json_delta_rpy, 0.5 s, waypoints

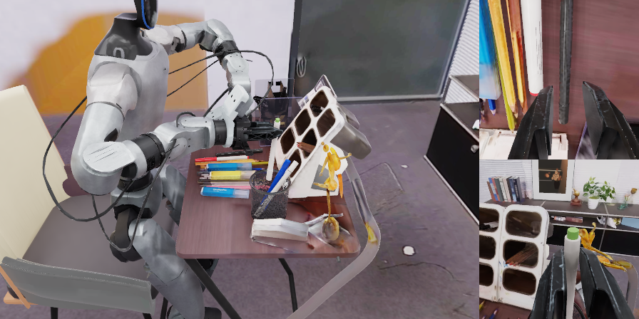R 310 -118 234, 93 34 -12, 34 -94 -1, 11. L 215 139 38, -1 1 -100, -24 97 1, 21. Camera 295 -835 654, -7 82 -57, 100 8 -1

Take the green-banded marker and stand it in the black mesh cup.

{"right": {"position": {"x": 8.3, "y": -0.5, "z": -66.5}, "rotation": {"roll": -1.7, "pitch": 4.5, "yaw": -0.2}, "grip": 0.00}, "left": {"position": {"x": 0.3, "y": 0.9, "z": -18.7}, "rotation": {"roll": -0.1, "pitch": 0.0, "yaw": 0.1}, "grip": 0.27}}
